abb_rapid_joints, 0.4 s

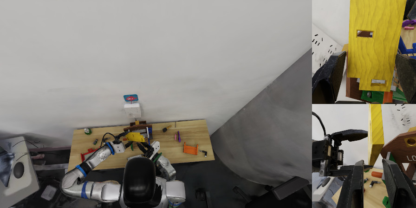R joints 2 4 13 -50 27 49 17, 231 32 273, 67 75 0, 65 -58 -49, 20. L joints -18 90 -28 -30 -31 -12 -8, 263 86 270, 58 -75 -31, -73 -32 -60, 54. Camera 30 -40 1205, 43 -2 -90, -1 -100 2
T_ROB_R: MoveAbsJ [1.8,4.2,13.4,-50.0,27.3,48.9,16.9], vmax, fine, tool0;
T_ROB_R: g_MoveTo 19.5;
T_ROB_L: MoveAbsJ [-18.0,89.7,-28.5,-29.9,-31.1,-12.5,-7.7], vmax, fine, tool0;
T_ROB_L: g_MoveTo 53.9;

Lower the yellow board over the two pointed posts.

T_ROB_R: MoveAbsJ [-1.3,4.0,15.7,-46.4,28.1,47.0,13.3], vmax, fine, tool0;
T_ROB_R: g_MoveTo 18.9;
T_ROB_L: MoveAbsJ [-18.0,89.6,-28.5,-29.9,-31.1,-12.5,-7.8], vmax, fine, tool0;
T_ROB_L: g_MoveTo 13.3;
